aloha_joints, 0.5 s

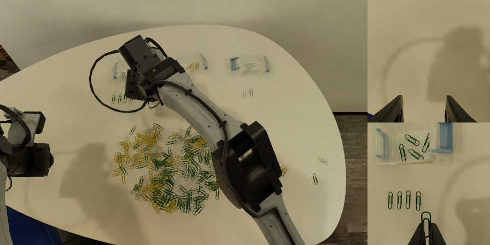R joints 38 143 130 -46 0 40, 481 146 73, 41 33 -85, 4 -94 -34, 7. L joints 30 79 62 -56 9 28, 265 349 129, 33 -1 -94, 0 -100 0, 40. Camera 3 -5 853, 44 4 -90, 2 -100 -4
[0.520, 1.374, 1.074, -0.980, 0.164, 0.494, 0.40, 0.667, 2.493, 2.273, -0.795, -0.006, 0.701, 0.07]

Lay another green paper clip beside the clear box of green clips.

[0.520, 1.374, 1.074, -0.980, 0.164, 0.494, 0.41, 0.691, 2.564, 2.245, -0.661, 0.001, 0.600, 0.05]
